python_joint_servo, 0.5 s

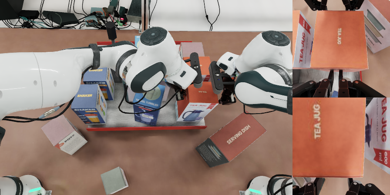R joints 26 -15 1 -147 6 134 -68, 381 -316 218, 0 7 -100, 100 3 0, 53. L joints -50 29 -11 -92 -8 140 36, 373 -150 262, 2 -40 -92, -100 -2 -1, 14. Camera 23 10 926, 44 -1 -90, 0 -100 2
right.servo_j([0.449, -0.258, 0.024, -2.567, 0.097, 2.343, -1.181])
right.gripper.move(0.053)
left.servo_j([-0.880, 0.503, -0.190, -1.599, -0.139, 2.437, 0.622])
left.gripper.move(0.014)

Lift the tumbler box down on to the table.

right.servo_j([0.464, -0.371, 0.078, -2.369, 0.100, 2.039, -1.047])
right.gripper.move(0.052)
left.servo_j([-0.807, 0.332, -0.221, -1.651, -0.185, 2.296, 0.698])
